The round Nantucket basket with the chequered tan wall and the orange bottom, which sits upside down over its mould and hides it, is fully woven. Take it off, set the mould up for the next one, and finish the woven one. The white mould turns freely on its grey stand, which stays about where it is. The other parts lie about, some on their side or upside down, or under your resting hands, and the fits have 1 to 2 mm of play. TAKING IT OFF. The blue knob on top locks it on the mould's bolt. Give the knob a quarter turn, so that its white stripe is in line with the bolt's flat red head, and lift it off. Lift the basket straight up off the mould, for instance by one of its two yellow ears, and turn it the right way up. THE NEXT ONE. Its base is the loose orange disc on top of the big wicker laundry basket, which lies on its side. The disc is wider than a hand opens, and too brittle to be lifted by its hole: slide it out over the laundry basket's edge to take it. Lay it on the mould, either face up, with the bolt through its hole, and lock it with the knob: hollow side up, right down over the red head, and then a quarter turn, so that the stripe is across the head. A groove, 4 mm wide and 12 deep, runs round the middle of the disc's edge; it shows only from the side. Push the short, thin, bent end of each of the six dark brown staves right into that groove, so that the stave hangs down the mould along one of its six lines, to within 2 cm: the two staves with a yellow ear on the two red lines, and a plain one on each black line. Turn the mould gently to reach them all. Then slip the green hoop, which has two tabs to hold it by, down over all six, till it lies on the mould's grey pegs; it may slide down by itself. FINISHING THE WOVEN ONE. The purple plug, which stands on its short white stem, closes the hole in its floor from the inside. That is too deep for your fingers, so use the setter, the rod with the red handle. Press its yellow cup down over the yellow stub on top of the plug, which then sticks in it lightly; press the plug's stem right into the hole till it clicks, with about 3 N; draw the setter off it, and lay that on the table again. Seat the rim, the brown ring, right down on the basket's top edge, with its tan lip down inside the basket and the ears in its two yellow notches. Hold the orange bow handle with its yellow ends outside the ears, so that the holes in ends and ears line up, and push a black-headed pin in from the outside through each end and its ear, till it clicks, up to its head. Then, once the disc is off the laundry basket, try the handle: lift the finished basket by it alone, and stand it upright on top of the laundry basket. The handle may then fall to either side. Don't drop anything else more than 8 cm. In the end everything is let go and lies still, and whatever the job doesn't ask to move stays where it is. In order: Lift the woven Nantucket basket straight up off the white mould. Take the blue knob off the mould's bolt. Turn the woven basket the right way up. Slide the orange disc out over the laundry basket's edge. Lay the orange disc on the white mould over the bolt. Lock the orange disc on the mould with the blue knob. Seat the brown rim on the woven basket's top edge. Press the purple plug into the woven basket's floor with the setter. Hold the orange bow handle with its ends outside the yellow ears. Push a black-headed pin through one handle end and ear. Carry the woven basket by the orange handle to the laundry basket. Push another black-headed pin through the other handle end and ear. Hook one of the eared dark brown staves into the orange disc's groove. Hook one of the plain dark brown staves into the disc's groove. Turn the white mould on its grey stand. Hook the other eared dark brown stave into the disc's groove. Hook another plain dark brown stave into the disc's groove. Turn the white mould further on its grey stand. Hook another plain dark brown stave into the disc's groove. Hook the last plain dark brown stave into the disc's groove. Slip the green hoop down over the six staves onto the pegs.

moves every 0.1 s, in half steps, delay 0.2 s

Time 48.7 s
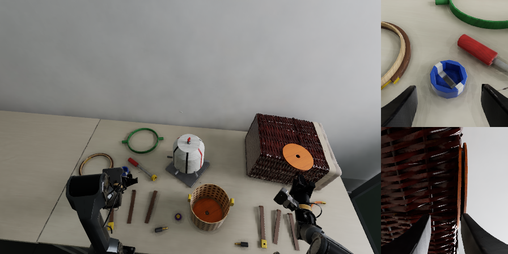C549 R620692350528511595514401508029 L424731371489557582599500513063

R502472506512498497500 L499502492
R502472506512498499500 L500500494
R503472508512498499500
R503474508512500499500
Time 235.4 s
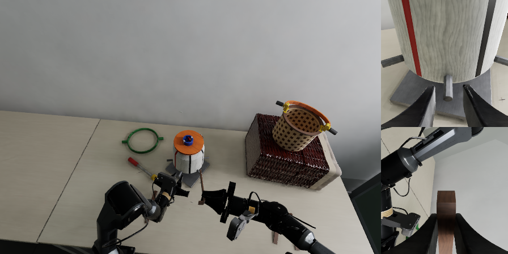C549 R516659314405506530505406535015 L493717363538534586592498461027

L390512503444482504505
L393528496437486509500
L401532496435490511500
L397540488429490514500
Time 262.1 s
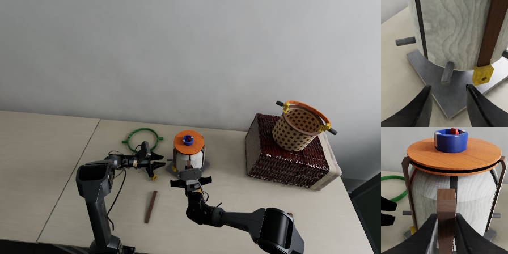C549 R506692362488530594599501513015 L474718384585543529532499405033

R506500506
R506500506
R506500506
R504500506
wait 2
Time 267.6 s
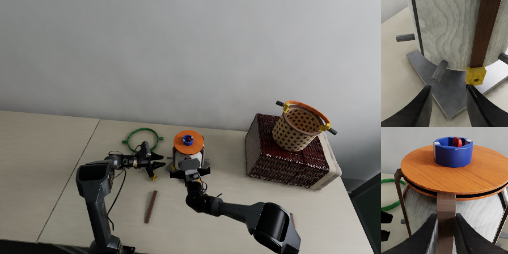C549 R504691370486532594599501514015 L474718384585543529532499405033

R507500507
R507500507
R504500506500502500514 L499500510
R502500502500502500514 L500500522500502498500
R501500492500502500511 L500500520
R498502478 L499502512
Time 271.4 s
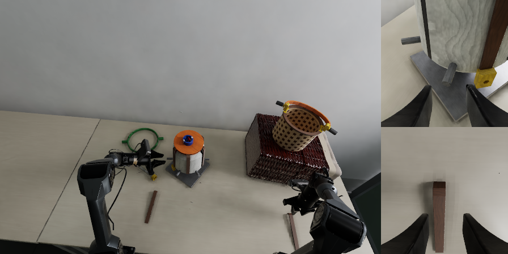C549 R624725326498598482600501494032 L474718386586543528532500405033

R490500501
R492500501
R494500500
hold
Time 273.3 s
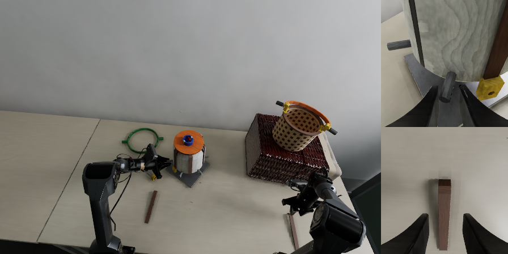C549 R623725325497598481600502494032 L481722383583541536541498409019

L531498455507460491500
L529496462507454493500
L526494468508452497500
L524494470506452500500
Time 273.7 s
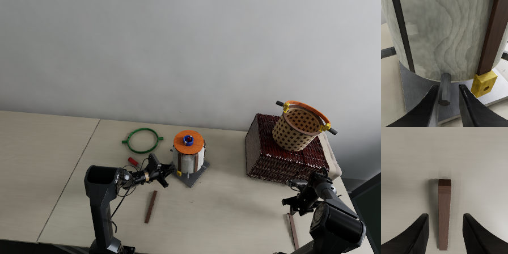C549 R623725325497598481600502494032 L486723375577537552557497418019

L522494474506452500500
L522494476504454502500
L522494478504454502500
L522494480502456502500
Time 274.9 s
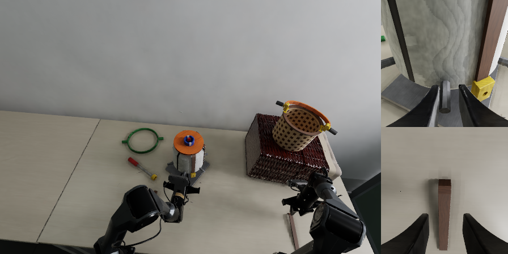C549 R623725325497598481600502494032 L502721366516534593599499483019

L554506498498480504500
L552504504498484504500
L547504506498482504500
L539504507498480504500
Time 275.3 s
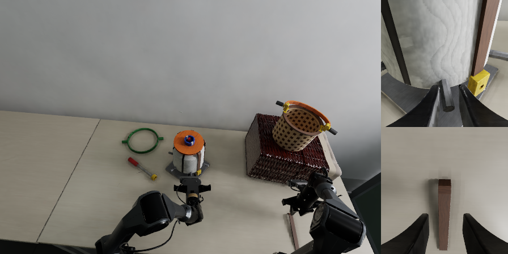C549 R623725325497598481600502494032 L511721366500535594600498501019

L526504504498484504500
L516504501498488504500
L510504495498496504500
L506504494
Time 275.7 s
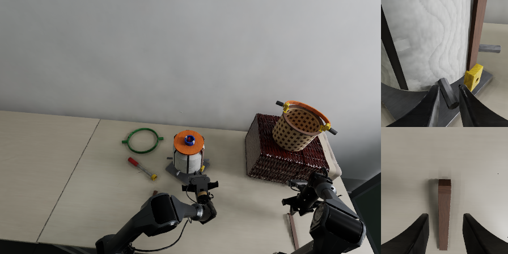C549 R623725325497598481600502494032 L517721368489534593599498512019

L504504494
L504504496
L504504496
L504502496
L502502498
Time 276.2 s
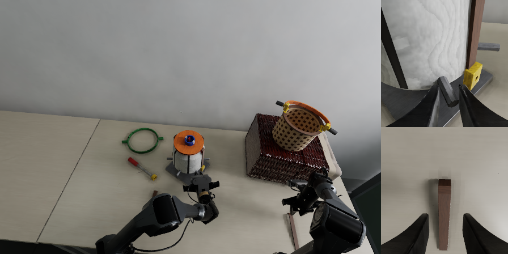C549 R623725325497598481600502494032 L517722368487534593599499514019

hold
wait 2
L501498492500500500507
L503494482500500500507
L505486467496506496506
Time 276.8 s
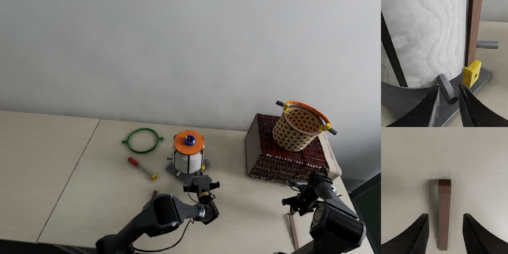C549 R623725325497598481600502494032 L518722367488534593599500513020

L505478459493512493500
L503478462485528483500
L503482466474544476500
L499498464460556471500
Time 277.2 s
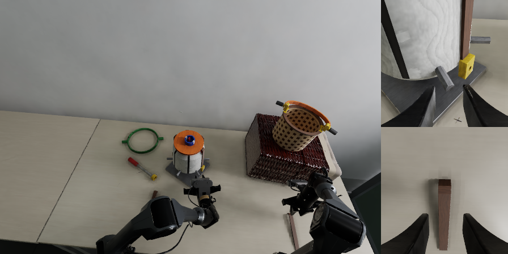C549 R623725325497598481600502494032 L519720362492537593600499509027

L493508462451562470500
L476520452442560477506
L465528441434558483506
L447534434429550494500
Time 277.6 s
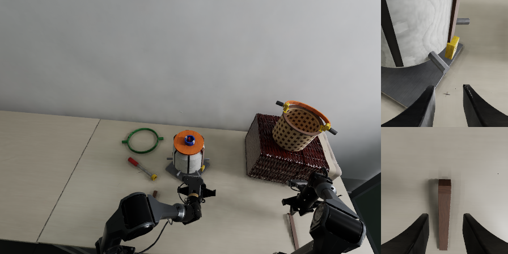C549 R623725325497598481600502494032 L517719356525555579597483481029

L432538431426542504500
L417534442429534514500
L429524460449520518500
L411520467448514526500
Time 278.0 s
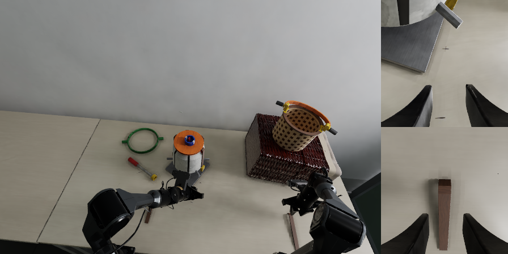C549 R623725325497598481600502494032 L509724348545578543588468466033

L387510487447506536500
L357506495438502547500
L340500505438492559500
L334496511443486565500
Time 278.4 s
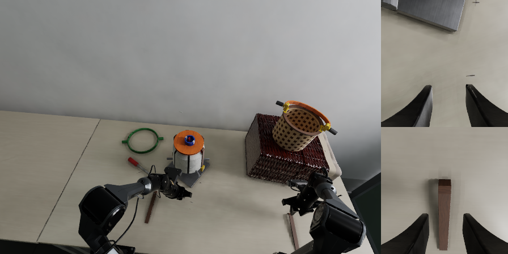C549 R623725325497598481600502494032 L494726344535593513590471468033

L364490511456486554500
L396488506469486543500
L440492499482490526500
L468494497491494513500
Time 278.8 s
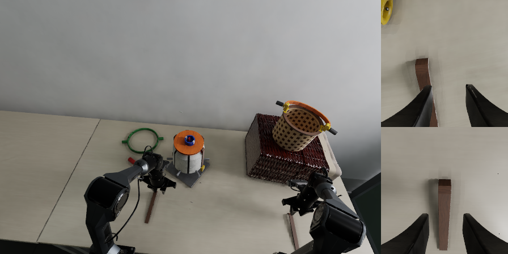C549 R623725325497598481600502494032 L471725348505599488597492478033

L484498495494496506500
L490498495496496504500
L492498495496496502500
L490498497
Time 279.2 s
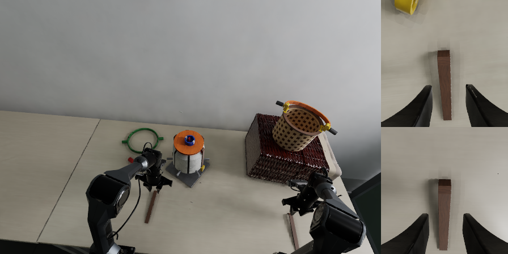C549 R623725325497598481600502494032 L467724348499599483598498479033

L492500497
L494500498
hold
hold
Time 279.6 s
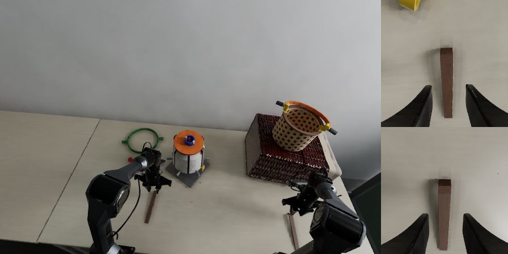C549 R623725325497598481600502494032 L466724348498598482598498481033

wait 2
R500508498 L500508498
R500514498 L502514498
R500530494 L500530496500500500496
R502540494 L500542494
R502540496 L499540492
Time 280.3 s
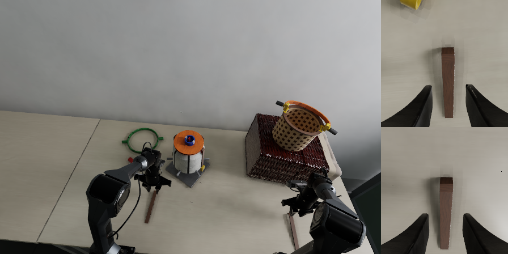C549 R622726324496598480600503494032 L466725347498598481598499481032

R502536498 L500534494
R504532498502502498500 L502530494
R504530496 L502528494
R506528496 L502526494
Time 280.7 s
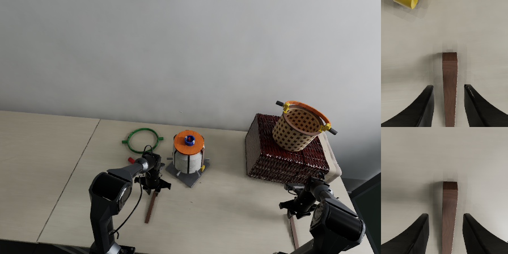C549 R621731323496598481600503494032 L465730347498598481598499482029

R506526496 L502522494
R508526495 L502522494
R508526495 L502522494
R508522495 L502518496
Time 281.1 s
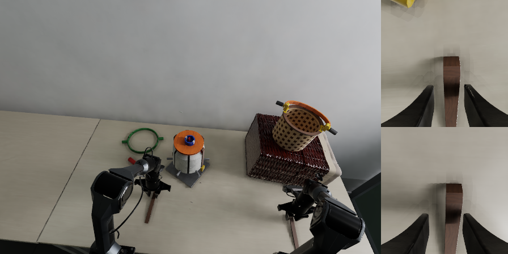C549 R620734322496598481600503493032 L465734346497598481598499482029

R508516497 L502512496
R510512497 L502508498
R510510497 L502506498
R510508497 L502506496
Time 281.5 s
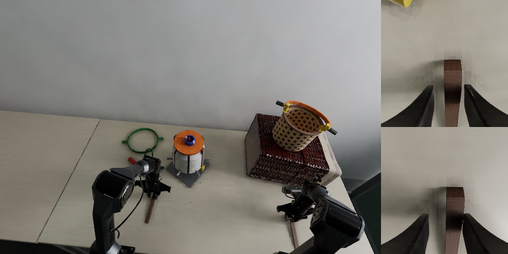C549 R620736322496598482600503493032 L465736346497598481598499482029

R508508497 L502506496
R506506498 L502504498
R504504500
hold
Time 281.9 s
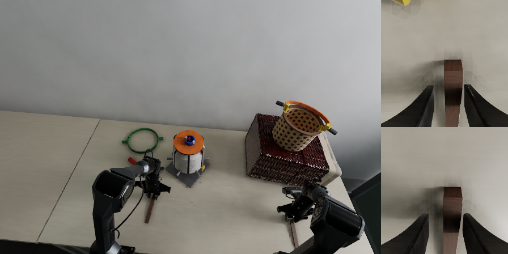C549 R621737322496598481600503493032 L464736345497598482598499482029

hold
hold
hold
R500500500500500500468 L500500500500500500471
R502500500500500500468 L500500500500500500471
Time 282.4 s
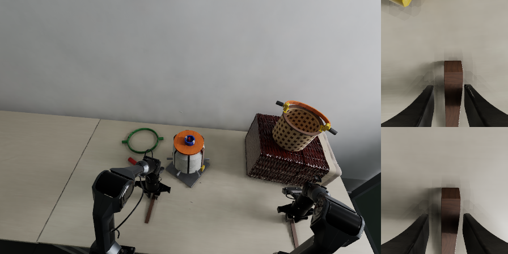C549 R621737322496598481600502493032 L464736346498598482598499482029

R500500502500500500483 L500500500500500500486
R500500502500500500487 L500500500500500500486
R500500502500500500487 L500500500500500500486
R500500502500500500487
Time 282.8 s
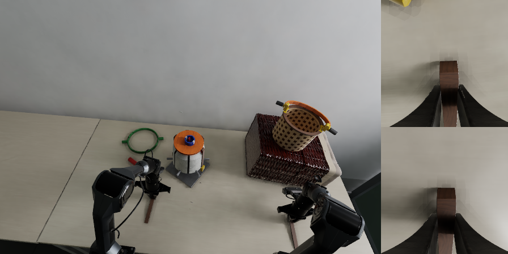C549 R621737322496598481600502493015 L464736346498598482598499482015

R500490502 L500490500
R500478502 L500480500
R475458508506498502490 L497456516512500501490
R449440512510494505490 L492434531526500502490
R401436518517488513490 L485414565550500502490
R361442517522482520490 L475408590568498503490
R335452515526476528490 L465408611582498499490
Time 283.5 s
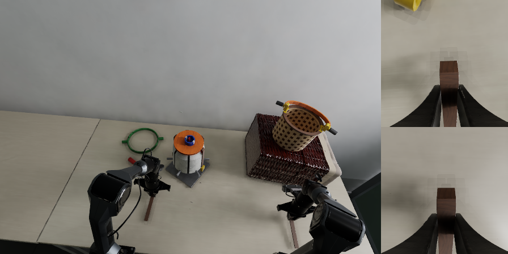C549 R620733323497599484600502494015 L465732347498599486598499481015

R327458516530474530490 L460408622588498499490
R323460520535472531490 L458410628590504495490
R326462526541472531490 L458410630590510493490
R326460536545474533490 L477414618585522487490
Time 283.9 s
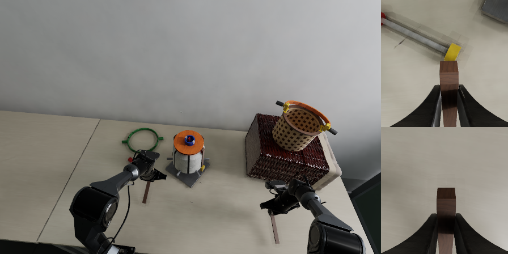C549 R593724326485599497598515509015 L460718364498595532598508482015

R329458540547476534490 L494418605581532484490
R331452550551482534490 L524428576570548476490
R336448555553486532490 L546436552560558473490
R343440565555494530490 L571446512545570466490
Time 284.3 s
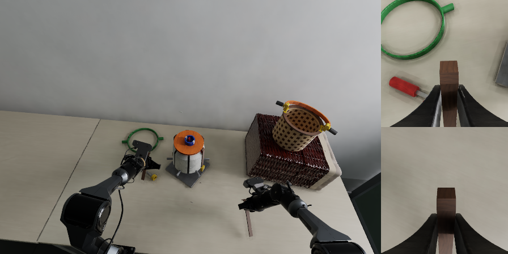C549 R565719331468593515592527528015 L455708382510571569596511475015

R347436570556500528490 L585456483533578465490
R354432580560510521490 L586456451523580466490
R361426591564518517490 L585452433517582467490
R373420590565528513490 L575452430512572473490
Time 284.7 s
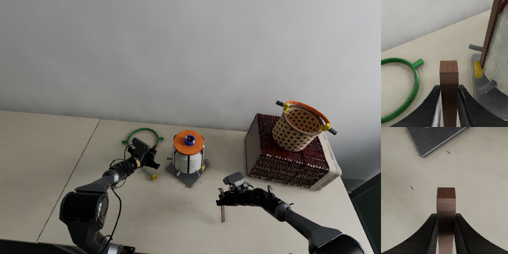C549 R539712340453579539586530542015 L465701385548547574582506442015

R384418585565538509490 L565454435510562477490
R409424567564548499490 L549464466507538485490
R430430550562556493490 L539474491505522492490
R454440528553554488490 L527484508502508496490
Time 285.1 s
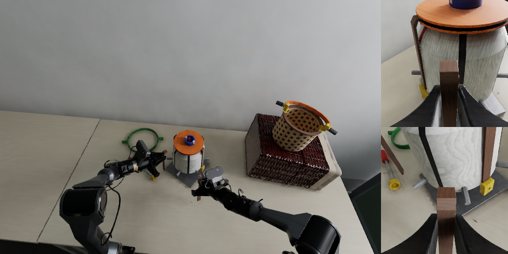C549 R517702354458557570590520538015 L477695375579533551554500416015

R473450512543550487490 L521488510
R489464513527534490490 L513490509
R498474522517522493490 L505490510
R500484524508512497490 L499490510
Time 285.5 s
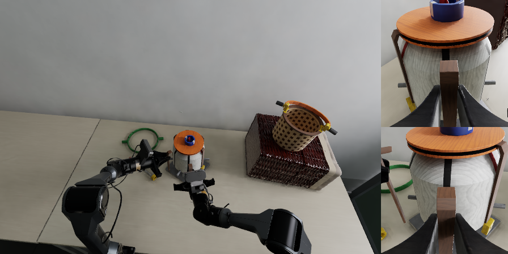C549 R507695359480537591598506519015 L482693374583531546548500412015

R500488522504506500490 L497490510
R501490514 L497492510
R503490508 L497492510
R500490504 L499494508
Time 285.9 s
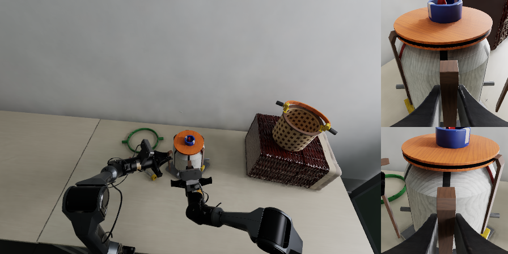C549 R506693362489531594599501511015 L483693374584531545548500412015

R500490504 L498496506
R500490504 L498498504
R500490504
R500492502
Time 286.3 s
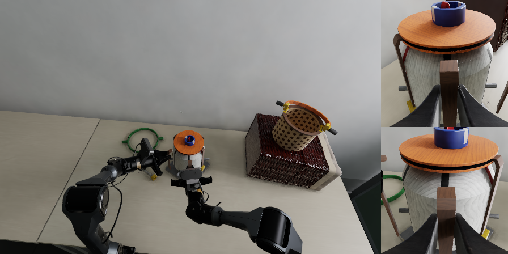C549 R507693362490531595599501510015 L482692375583530546548500412015

R502494500
R502496500
R502496500
R500496500
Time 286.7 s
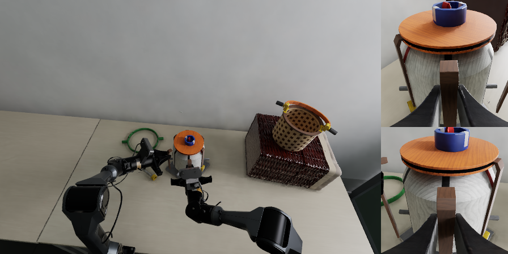C549 R506693363490531595599501510015 L482692375583530546548500413015

R500496500
R502496500
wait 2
R500498502 L502500502
R500498504 L506500504
R501498508 L510500505
R499496512 L515500507
R497496510 L515500507
R495496512 L512500505
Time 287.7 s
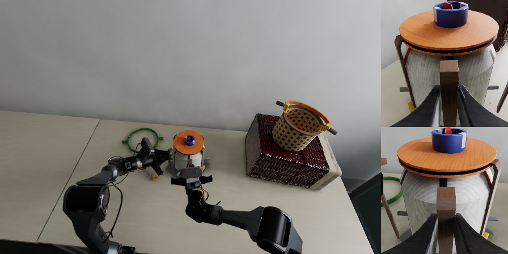C549 R507692364491530595600502509015 L483692376583530546549500413015

R493498513 L512500503
R491500511 L508500501
R491504509 L506500500
R490506505
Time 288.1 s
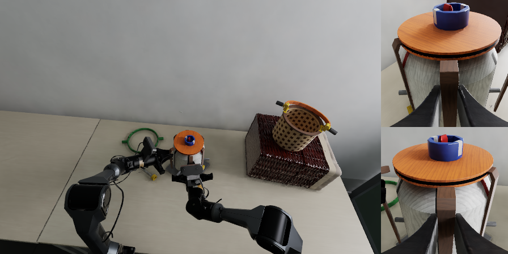C549 R508691366492530595600502508015 L485692377583530546549500413015

R490508503
R490510501
R490510499
R490510499
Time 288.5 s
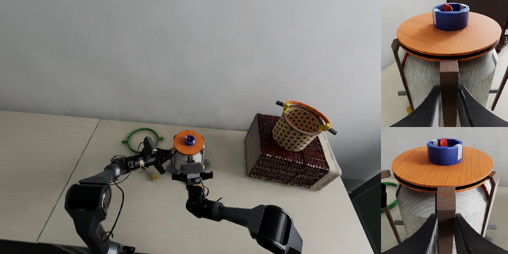C549 R508690367492530595600502508015 L485692377583530546549500413015

R490510499
R492508501
R494506500
R496502500
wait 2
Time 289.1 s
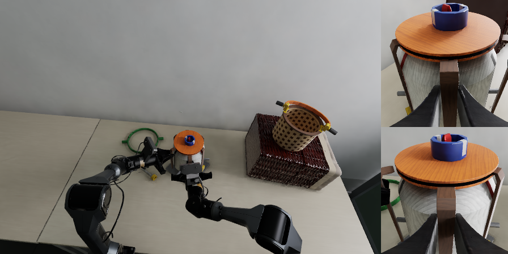C549 R507691367490531595600502509015 L485692377583530546549500413015

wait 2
L502500502
L504500504
L506500504
L510500505
L513498507
L513498509
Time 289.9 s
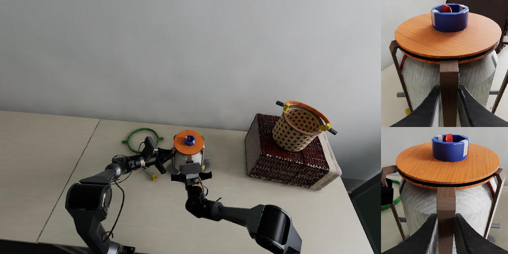C549 R507691367490531595600502510015 L486692378583530546548500413015

L513500509
L511500507
L508500505
L510500501
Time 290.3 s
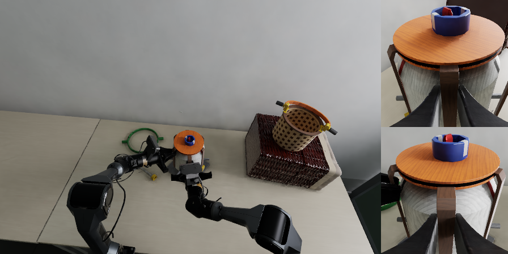C549 R507691367490531595600502510015 L488692379583531547549500413015

L510500499
L500500500500500500490
hold
hold
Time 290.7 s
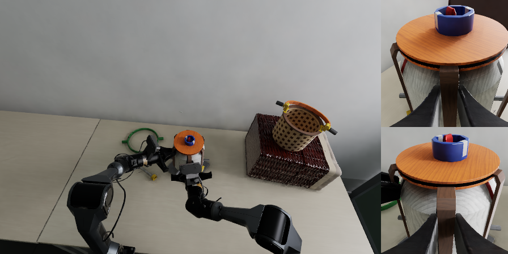C549 R507691367490531595600502510015 L488692380582531547550500413015

hold
R500502500
R500502502
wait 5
R500500502
R500500506
R501500508
R499500512
R499500514
R499500514
R499500514
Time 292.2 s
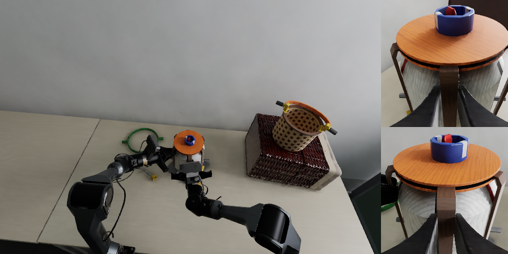C549 R507691368490531595600502510015 L488692380582531547550500413015

R499500512
R499500512
R503500510
R500500500500500500490
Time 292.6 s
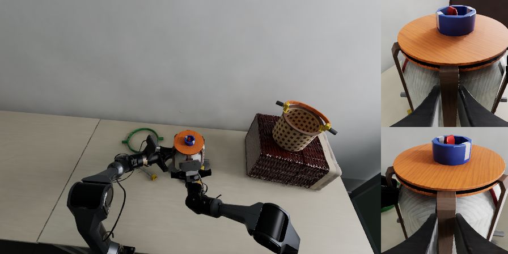C549 R506691370489531594599501511015 L487692380582531548550500413015

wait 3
R500500504 L504500498
R500500506 L506500500
R501500510 L506500500
R499500512 L508500501
R501500512 L508500501
R501500510 L508500501
R503500510 L508500499
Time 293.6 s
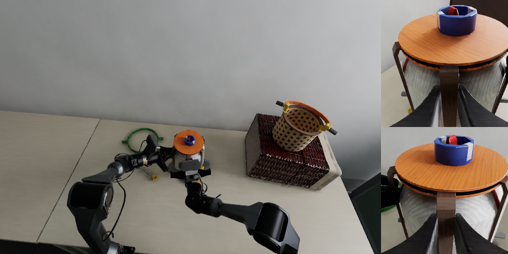C549 R505691370489531594599501511015 L487692380582531548550501414015

R503500510 L508500499
R505500508 L508500499
R505500508 L508500499
R505500508 L508500497
R505500508 L508500497
R502500504500502500515 L506500498500502500514
R500500502500500500515 L502500498500502500514
R501502490500500500510 L491502493500502500510
R500502474 L475500492
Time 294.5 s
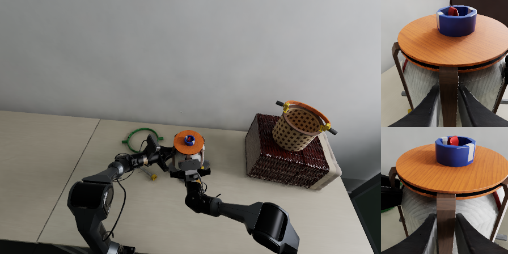C549 R505691371489531594599501511023 L488692380582531547550500413022

R500502454 L451504486498496502500
R505500433 L430508479498494504500
R509488441504488506505 L418524507489478509500
R515480459509478511505 L416536535483466511500
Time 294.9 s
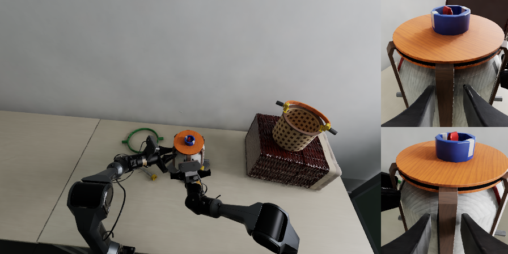C549 R505692368489531594599500512028 L486693378583530546549499413028

R521468480509462517505 L412556575471444514500
R517460491508448519500 L404574602463426517500
R521448486501444518505 L391580617459414517500
R524440476499444514500 L387578613461408515500
